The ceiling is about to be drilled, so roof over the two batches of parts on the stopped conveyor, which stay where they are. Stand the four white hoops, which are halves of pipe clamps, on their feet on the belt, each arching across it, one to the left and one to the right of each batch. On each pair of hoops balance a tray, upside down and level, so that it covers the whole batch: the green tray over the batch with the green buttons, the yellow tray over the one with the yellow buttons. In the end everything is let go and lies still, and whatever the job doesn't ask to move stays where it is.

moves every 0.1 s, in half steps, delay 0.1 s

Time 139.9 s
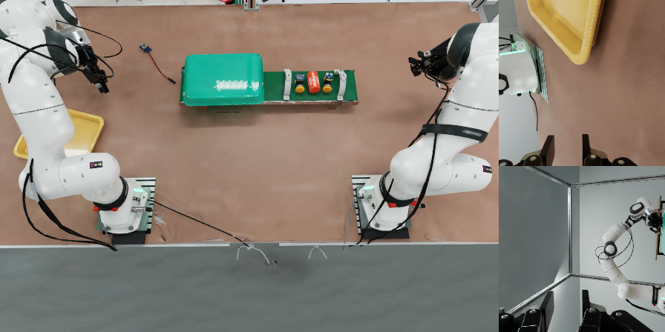C573 R644690408408462501462592500031e655632367 L343741404535550421500584554030e354643369

L405532504512536517500
L401528502512536517500
L396526497512538515500
L400522494510536515500
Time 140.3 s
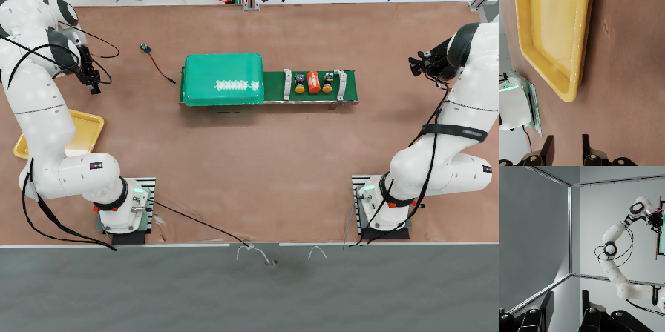C573 R644690408408462501462592500031e655632367 L330745404518557420504581559030e355642369

L396520491510536515500
L401518490510536515500
L406516492511534513500
L422512492509528511500
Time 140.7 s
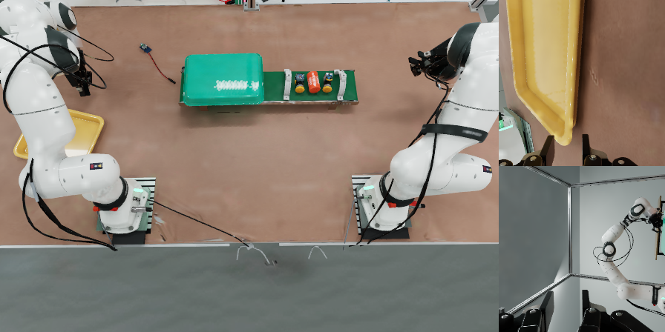C573 R644690408408462501462592500031e655632367 L317747403503562422510578562030e356639367

L432508495507526511500
L440508498507524511500
L446508498505524511500
L452508501505522511500
